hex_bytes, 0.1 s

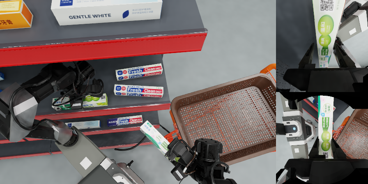R 137 696 42, -35 87 36, 73 1 69, 34. L -238 719 266, 0 100 0, 10 0 -99, 65. Camera 749, 0 92 40, 100 0 0

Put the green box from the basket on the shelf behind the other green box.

800800800800800800C8D7FB80676B82382280363C
